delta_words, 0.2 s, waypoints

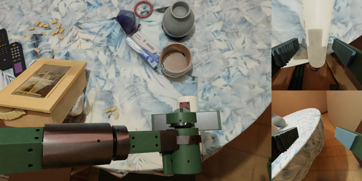R 373 664 -14, 11 37 92, 93 29 -23, 86. L 89 660 26, 17 99 1, 98 -17 4, 74. Camera 731, -9 98 19, 100 9 0

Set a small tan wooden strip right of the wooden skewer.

R down 2 near 1 tipaway 0 L left 31 up 35 near 3 cw 7 close 1
